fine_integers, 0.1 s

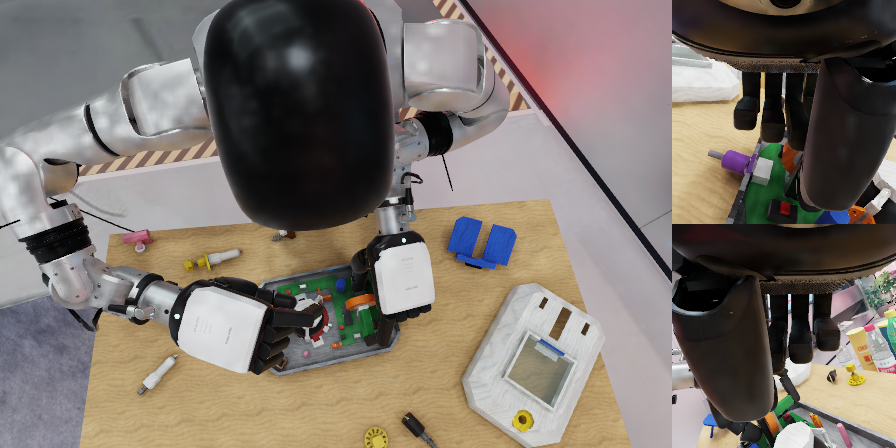R 168 -38 325, -27 66 -70, 53 71 46, 30, tips 5 93 209, -10 169 199, -14 78 131, -32 80 122, -51 87 115. L 169 58 225, 9 -64 -76, -100 -7 -6, 68, tips -51 -71 187, -71 -195 182, -50 -79 119, -66 -79 108, -83 -84 96. Camera 295 -6 895, -39 5 -92, 13 99 0
16826,-3783,32460,-5982,-24740,-8634,2967,458,9265,20927,-980,16908,19942,-1424,7814,13079,-3181,7973,12217,-5141,8725,11525,16864,5846,22480,18900,-17916,7504,6769,-5077,-7133,18711,-7090,-19480,18238,-4958,-7905,11888,-6562,-7858,10811,-8339,-8363,9599

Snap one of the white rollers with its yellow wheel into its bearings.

15797,-6207,31928,-8114,-23712,-9446,3770,452,9349,20945,-979,16887,19942,-1422,7812,13071,-3173,7967,12188,-5141,8725,11524,16441,5972,22481,19105,-17773,7584,4346,-5073,-7119,18704,-7090,-19470,18240,-4956,-7904,11886,-6558,-7857,10804,-8333,-8361,9590
